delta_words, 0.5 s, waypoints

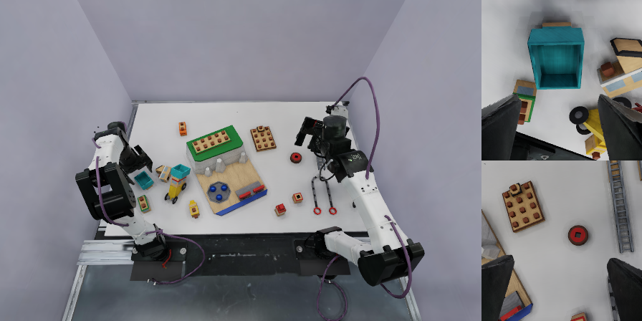R 260 679 497, 1 50 86, 97 19 -13, 90. L -396 869 446, -8 99 8, 73 0 68, 77. Camera 950, 1 86 51, 100 -1 0

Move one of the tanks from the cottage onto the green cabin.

R right 0 L left 4 down 49 away 3 ccw 1 close 1
